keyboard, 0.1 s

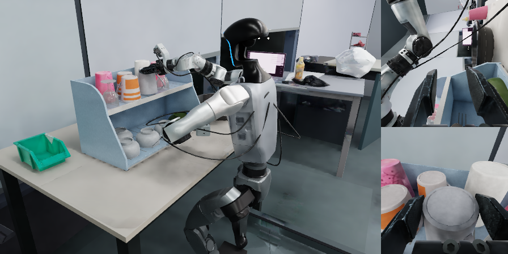R -187 216 1175, -93 18 31, 31 -1 95, 67. L 44 378 1084, 56 -22 80, 1 97 26, 36. Camera 528, 0 37 93, 100 0 0

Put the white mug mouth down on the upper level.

R> f3 x20 L> x1
